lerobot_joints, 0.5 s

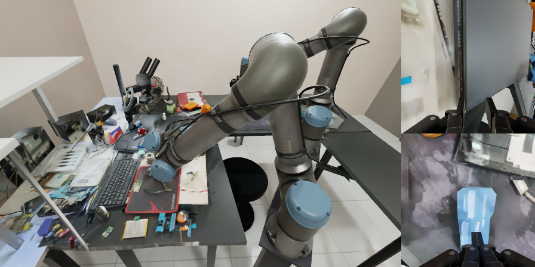R joints -90 -94 -124 -54 91 7, 433 -412 95, -1 0 -100, -14 -99 0, 1. L joints -73 -113 -115 -68 47 34, 510 101 62, -8 -76 -65, -8 -64 76, 30. Camera 118 693 695, 40 -69 -60, -87 -50 0
{"right_j1.pos": -90.2, "right_j2.pos": -93.9, "right_j3.pos": -123.7, "right_j4.pos": -54.0, "right_j5.pos": 91.1, "right_j6.pos": 7.3, "right_grip.pos": 1, "left_j1.pos": -73.3, "left_j2.pos": -113.1, "left_j3.pos": -115.0, "left_j4.pos": -67.5, "left_j5.pos": 46.7, "left_j6.pos": 34.0, "left_grip.pos": 34}

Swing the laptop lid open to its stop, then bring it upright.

{"right_j1.pos": -90.2, "right_j2.pos": -93.9, "right_j3.pos": -123.7, "right_j4.pos": -54.0, "right_j5.pos": 91.1, "right_j6.pos": 7.3, "right_grip.pos": 0, "left_j1.pos": -74.6, "left_j2.pos": -115.0, "left_j3.pos": -116.0, "left_j4.pos": -63.6, "left_j5.pos": 46.1, "left_j6.pos": 32.3, "left_grip.pos": 34}
